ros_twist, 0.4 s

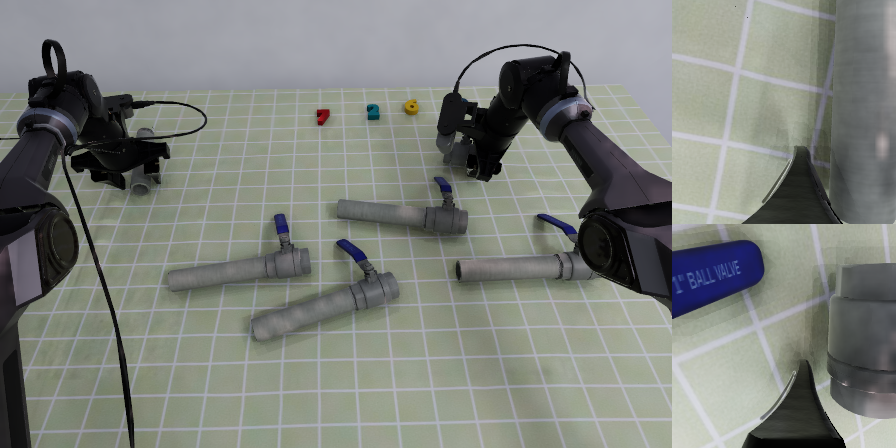R 589 -211 23, 36 0 -93, 89 -29 34, 54. L 564 381 23, 27 5 -96, 18 -98 0, 54. Camera 32 38 551, 62 0 -78, -2 -100 -2

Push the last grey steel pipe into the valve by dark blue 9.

right_twist: {linear: {x: 0.000, y: 0.000, z: 0.000}, angular: {x: 0.00, y: 0.00, z: 0.00}}
right_gripper: {position: 0.053}
left_twist: {linear: {x: -0.001, y: 0.001, z: -0.002}, angular: {x: 0.00, y: 0.00, z: 0.00}}
left_gripper: {position: 0.054}
